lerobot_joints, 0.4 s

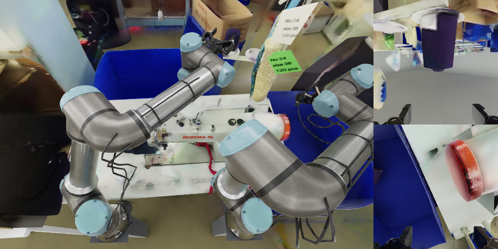R joints 35 -95 106 -111 -76 -33, 442 -589 739, 31 -1 -95, 34 93 10, 88. L joints 42 -61 61 -5 78 -179, 725 -218 917, 81 -58 9, 58 81 0, 87. Camera -82 -25 1459, 52 -2 -86, -1 -100 2
{"right_j1.pos": 34.6, "right_j2.pos": -95.4, "right_j3.pos": 106.3, "right_j4.pos": -111.4, "right_j5.pos": -75.8, "right_j6.pos": -32.7, "right_grip.pos": 100, "left_j1.pos": 42.0, "left_j2.pos": -60.6, "left_j3.pos": 60.8, "left_j4.pos": -5.1, "left_j5.pos": 77.9, "left_j6.pos": -178.9, "left_grip.pos": 100}

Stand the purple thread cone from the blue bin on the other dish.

{"right_j1.pos": 27.6, "right_j2.pos": -75.7, "right_j3.pos": 103.4, "right_j4.pos": -120.9, "right_j5.pos": -79.4, "right_j6.pos": -27.7, "right_grip.pos": 100, "left_j1.pos": 42.0, "left_j2.pos": -60.7, "left_j3.pos": 60.8, "left_j4.pos": -5.1, "left_j5.pos": 77.9, "left_j6.pos": -178.9, "left_grip.pos": 100}
